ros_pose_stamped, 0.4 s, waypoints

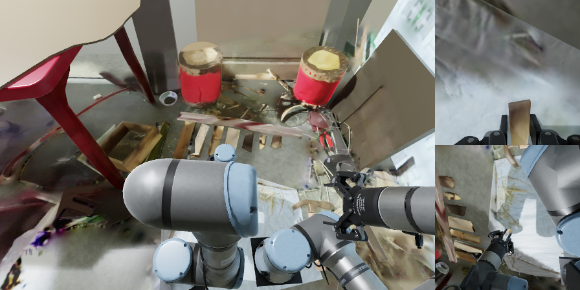R 75 -243 434, 37 29 -88, -92 21 -32, 88. L 306 -12 17, -1 0 -100, 59 -80 0, 26. Camera -101 29 1006, 55 -2 -84, -7 -100 -2
right_pose: {position: {x: 0.0754, y: -0.2433, z: 0.4336}, orientation: {x: -0.630, y: 0.738, z: -0.010, w: 0.242}}
right_gripper: {position: 0.0875}
left_pose: {position: {x: 0.3057, y: -0.0118, z: 0.0167}, orientation: {x: 0.950, y: 0.313, z: -0.003, w: 0.000}}
left_gripper: {position: 0.0263}

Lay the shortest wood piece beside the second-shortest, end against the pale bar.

right_pose: {position: {x: 0.0754, y: -0.2432, z: 0.4337}, orientation: {x: -0.630, y: 0.738, z: -0.010, w: 0.243}}
right_gripper: {position: 0.0876}
left_pose: {position: {x: 0.3077, y: -0.0152, z: 0.0409}, orientation: {x: 0.950, y: 0.312, z: -0.002, w: -0.001}}
left_gripper: {position: 0.0000}
